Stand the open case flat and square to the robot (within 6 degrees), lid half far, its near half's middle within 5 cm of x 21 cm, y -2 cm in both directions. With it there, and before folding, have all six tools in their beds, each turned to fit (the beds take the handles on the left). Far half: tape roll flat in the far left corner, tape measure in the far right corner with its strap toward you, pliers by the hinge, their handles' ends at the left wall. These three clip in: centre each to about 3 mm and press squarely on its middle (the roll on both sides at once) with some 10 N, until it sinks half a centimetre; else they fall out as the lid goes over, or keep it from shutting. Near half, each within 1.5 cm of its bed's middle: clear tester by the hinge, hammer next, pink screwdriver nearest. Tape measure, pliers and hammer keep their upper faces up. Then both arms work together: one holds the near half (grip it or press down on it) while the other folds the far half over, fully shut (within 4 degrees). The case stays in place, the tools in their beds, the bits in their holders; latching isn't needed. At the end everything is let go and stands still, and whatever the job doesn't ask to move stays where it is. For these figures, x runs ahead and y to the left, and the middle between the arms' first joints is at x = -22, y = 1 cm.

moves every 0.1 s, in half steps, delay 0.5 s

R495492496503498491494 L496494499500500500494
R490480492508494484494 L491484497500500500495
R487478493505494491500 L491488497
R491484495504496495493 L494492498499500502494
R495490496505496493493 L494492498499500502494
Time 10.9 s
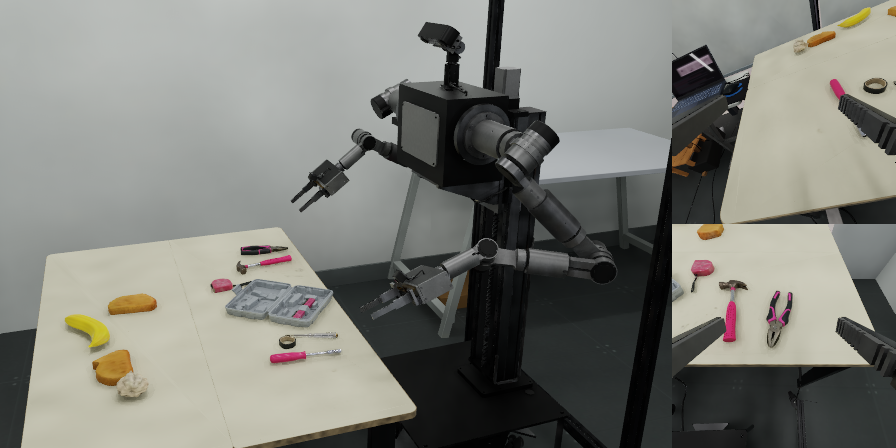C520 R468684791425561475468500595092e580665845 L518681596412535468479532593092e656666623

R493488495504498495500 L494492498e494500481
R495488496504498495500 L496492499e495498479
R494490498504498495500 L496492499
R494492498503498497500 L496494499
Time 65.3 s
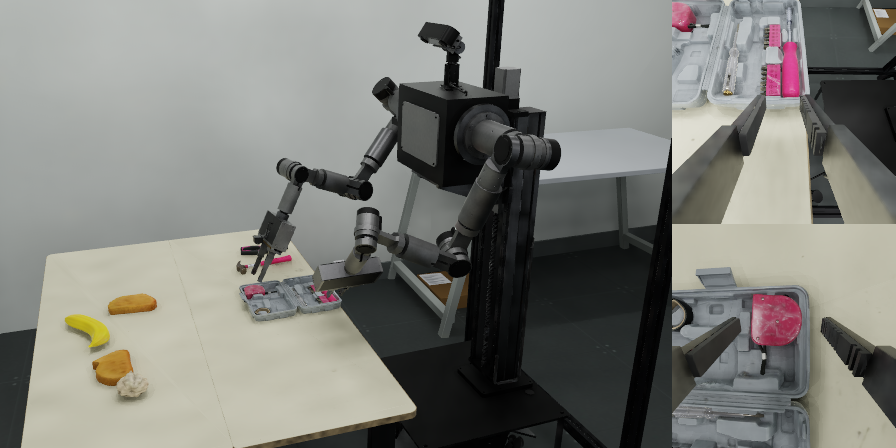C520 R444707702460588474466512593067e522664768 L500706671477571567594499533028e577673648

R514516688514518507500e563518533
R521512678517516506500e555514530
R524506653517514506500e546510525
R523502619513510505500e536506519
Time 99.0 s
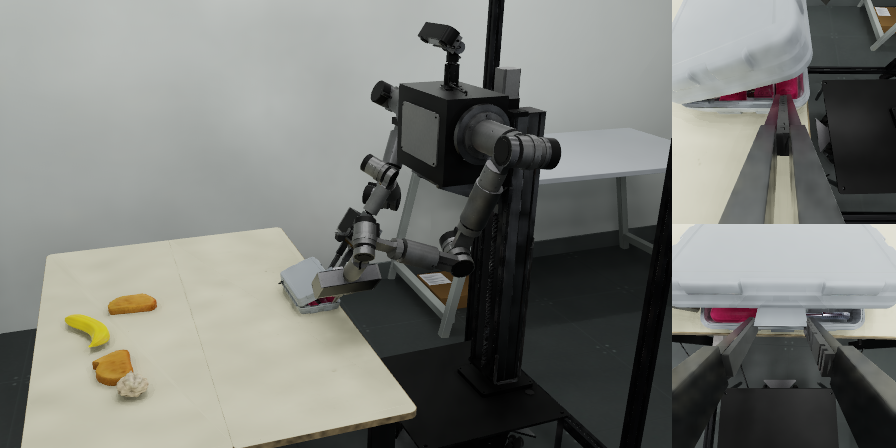C520 R498705700449584481466500594038e545674775 L500712674477571567595499533000e579674649

R502528501503502492490 L507492481
R501522503 L504494489
R499514502
R498506499
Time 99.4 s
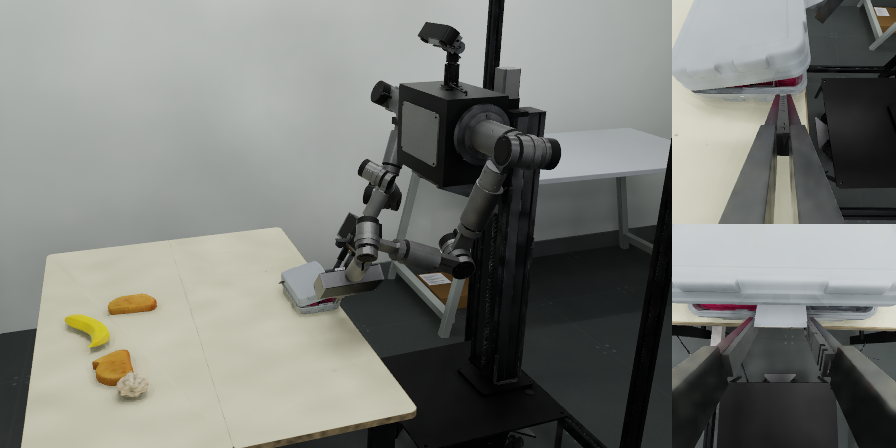C520 R500710700453586482465500594039e546674775 L501711669477571567594499533000e579674647

hold
R500500500500500500514
hold
R499500502500500500510
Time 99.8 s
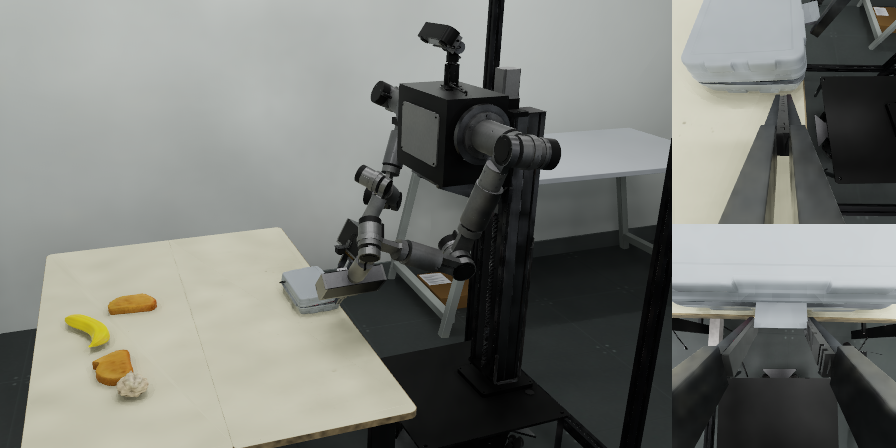C520 R501714701456588484466500594038e546674776 L502710667477571567594499533000e579674646

hold
R508492503 L501494498
R515482505 L502488494
R511488504 L500490494
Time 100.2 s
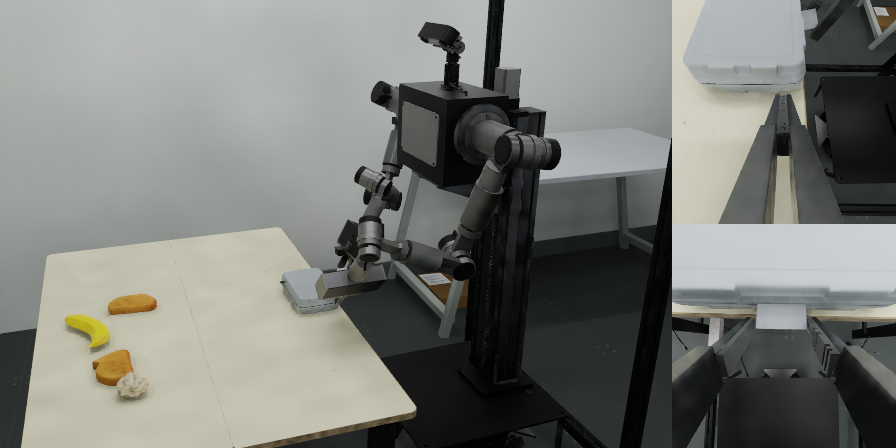C520 R501715700456588484466500594047e546674776 L502710667477571567594499533000e579674646

R509486503 L500488494
R511478504 L502482494
R511474504 L502480494
R508484503 L501488496
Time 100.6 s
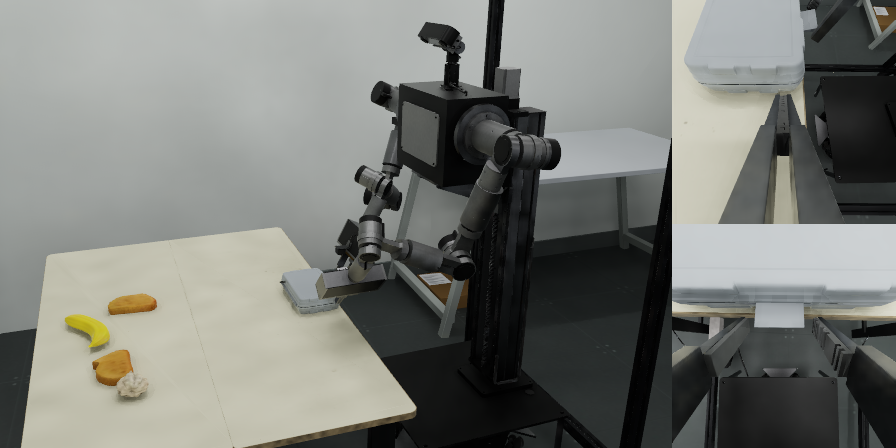C520 R501714701456588484466500594053e546674776 L502709667477571567594499533000e578674645

R506482502 L501488498
R506476502 L501484498
R506472502 L501482498
R506474502 L501484498
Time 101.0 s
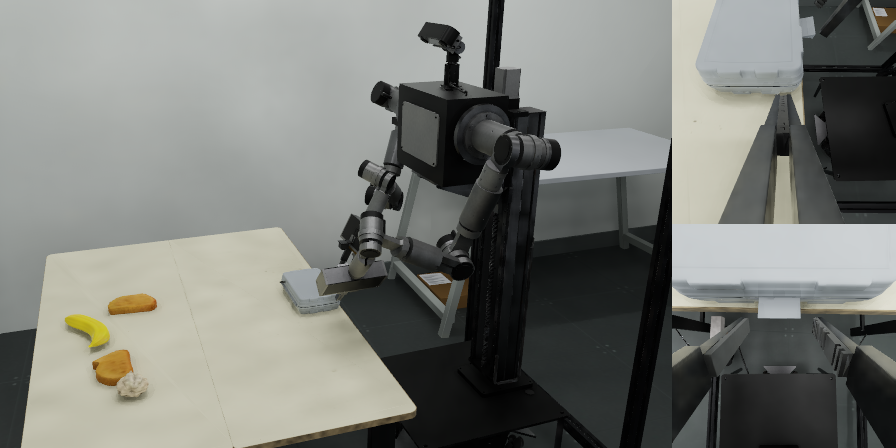C520 R503710702456588484466500594053e547674775 L502706665477571567594499533000e577673645

R504486501 L500492500
hold
hold
hold
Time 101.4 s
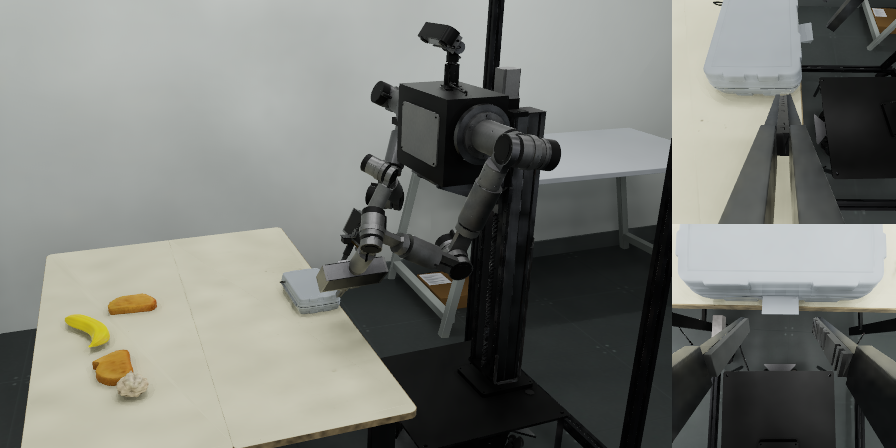C520 R505705703456588484466500594053e547673774 L503703664477571567594499533000e576673645

hold
hold
hold
hold
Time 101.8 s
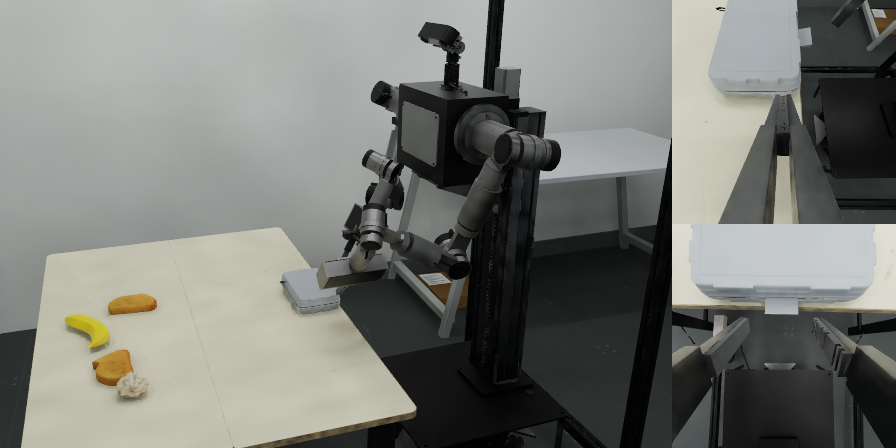C520 R506704703456588484466500594053e547673773 L503702664477571567594499533000e576673645

hold
hold
hold
hold
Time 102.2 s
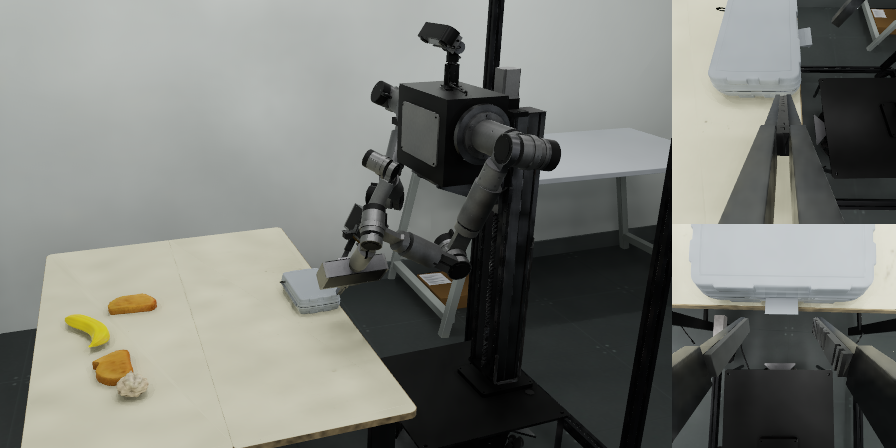C520 R506704703456588484466500594053e547673773 L503702664477571567594499533000e576673645

hold
hold
hold
hold
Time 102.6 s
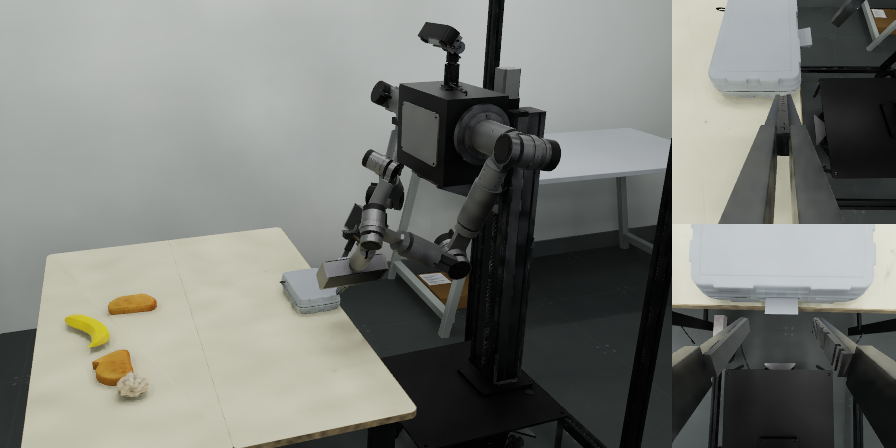C520 R506704703456588484466500594053e547673773 L503701664477571567594499533000e576673645

done
